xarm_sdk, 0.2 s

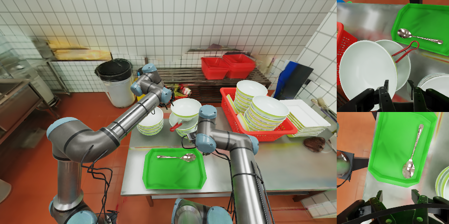R 333 -279 260, 0 -10 -100, 97 25 -3, 66. L 636 -100 325, -3 -39 -92, -34 87 -36, 44. Camera -69 -67 975, 71 -3 -71, -3 -100 1
right.set_servo_cartesian([332.6, -279.2, 259.9, -178.4, 5.4, 104.4])
right.set_gripper_position(637)
left.set_servo_cartesian([636.0, -100.0, 324.9, -158.9, -8.7, -162.3])
left.set_gripper_position(424)

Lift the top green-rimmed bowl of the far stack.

right.set_servo_cartesian([332.4, -279.2, 260.0, -178.4, 5.3, 104.4])
right.set_gripper_position(645)
left.set_servo_cartesian([635.5, -102.2, 321.7, -158.9, -9.0, -162.4])
left.set_gripper_position(429)
